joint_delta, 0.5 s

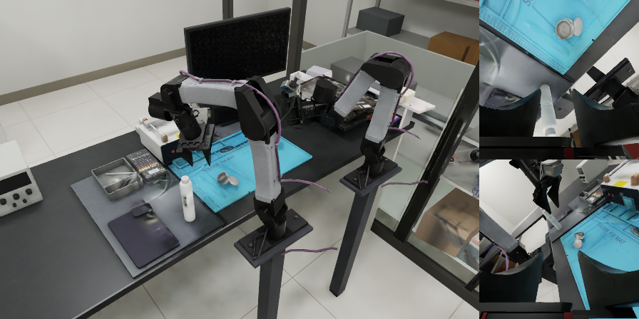R joints 18 88 21 74 -57 41, 249 14 185, 26 96 7, 81 -18 -56, 61. L joints 22 98 88 -85 20 69, 264 307 162, 4 -35 -94, -73 -65 21, 54. Camera -489 728 846, 62 -47 -62, -60 -80 0

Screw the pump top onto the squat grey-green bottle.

R500500500500500500499 L516509312726687159501
